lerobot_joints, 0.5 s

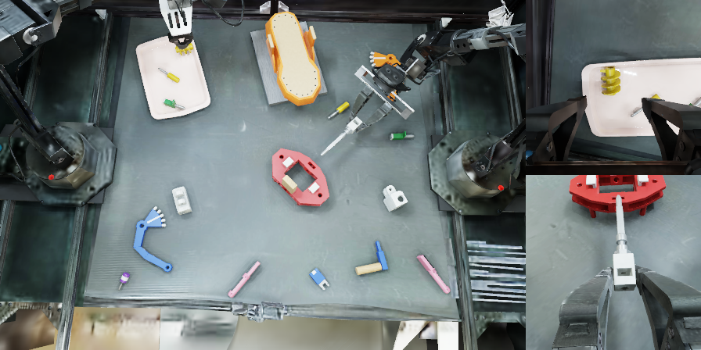R joints -59 10 47 -116 -72 34, 97 -189 62, -61 62 -49, 71 70 -1, 20. L joints 51 11 10 1 66 35, 310 226 89, 3 1 -100, -97 -24 -3, 60. Camera -284 22 937, 28 0 -96, 2 -100 1
{"right_j1.pos": -58.6, "right_j2.pos": 10.2, "right_j3.pos": 47.1, "right_j4.pos": -116.0, "right_j5.pos": -72.0, "right_j6.pos": 33.6, "right_grip.pos": 29, "left_j1.pos": 50.7, "left_j2.pos": 10.8, "left_j3.pos": 10.4, "left_j4.pos": 1.0, "left_j5.pos": 65.7, "left_j6.pos": 35.2, "left_grip.pos": 87}

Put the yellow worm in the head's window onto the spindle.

{"right_j1.pos": -58.6, "right_j2.pos": 10.2, "right_j3.pos": 47.1, "right_j4.pos": -116.0, "right_j5.pos": -72.0, "right_j6.pos": 33.6, "right_grip.pos": 0, "left_j1.pos": 51.2, "left_j2.pos": 12.6, "left_j3.pos": 12.4, "left_j4.pos": 1.4, "left_j5.pos": 62.7, "left_j6.pos": 34.9, "left_grip.pos": 88}
